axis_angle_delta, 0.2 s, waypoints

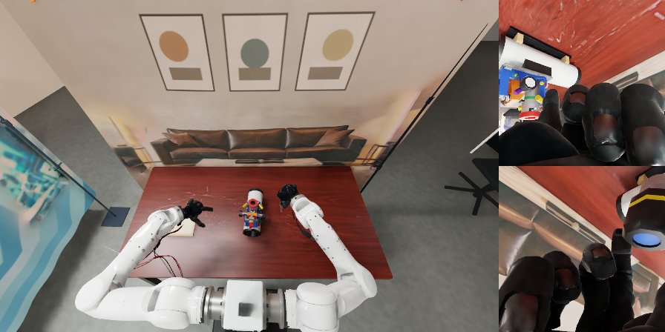R 482 -177 314, -2 15 -99, -100 -8 0, 33, tips -56 -132 168, -27 -170 163, -30 -151 102, -14 -149 95, -2 -130 70. L 412 254 246, -14 -40 -91, 94 -34 1, 73, tips -57 113 204, -34 196 198, -1 133 118, 2 131 100, 14 126 83. Camera -71 -30 1282, 63 4 -77, 4 -100 -2

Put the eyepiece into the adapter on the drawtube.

right position: 0.5 2.8 0.3; rotation: 0.42 -0.01 0.91 1.6; gripper: 2.5; thumb: 0.0 0.0 0.0; index: 0.0 0.0 0.0; little: 0.0 0.0 0.0
left position: 0.0 0.0 0.0; gripper: 7.5; thumb: 0.1 0.0 0.0; index: 0.1 -0.1 0.0; ring: 0.0 0.0 0.0; little: 0.0 0.0 0.0
